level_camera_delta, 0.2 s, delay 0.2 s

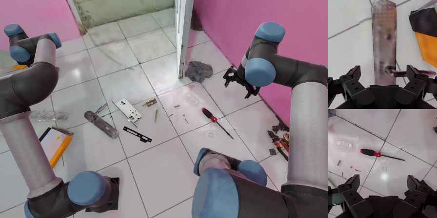R 308 642 474, -2 100 -1, 78 1 -63, 85. L -735 867 797, 0 100 0, -100 0 -3, 83. Camera 956, 0 86 51, 100 0 0

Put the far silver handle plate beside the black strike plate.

R500500500 L495504498499499500501
